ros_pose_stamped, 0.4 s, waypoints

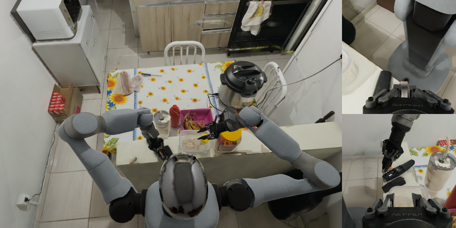R 339 -134 204, 6 74 -67, 100 -9 0, 35. L 289 73 61, -40 -28 -87, -57 82 0, 14. Camera -128 30 1229, 51 -2 -86, -7 -100 -2
right_pose: {position: {x: 0.3387, y: -0.1341, z: 0.2038}, orientation: {x: -0.674, y: -0.618, z: -0.298, w: 0.273}}
right_gripper: {position: 0.0351}
left_pose: {position: {x: 0.2885, y: 0.0735, z: 0.0614}, orientation: {x: 0.290, y: -0.923, z: 0.076, w: 0.241}}
left_gripper: {position: 0.0135}

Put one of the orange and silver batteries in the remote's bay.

right_pose: {position: {x: 0.3385, y: -0.1340, z: 0.2028}, orientation: {x: -0.675, y: -0.617, z: -0.301, w: 0.272}}
right_gripper: {position: 0.0348}
left_pose: {position: {x: 0.2900, y: 0.0740, z: 0.0525}, orientation: {x: 0.290, y: -0.923, z: 0.077, w: 0.241}}
left_gripper: {position: 0.0000}
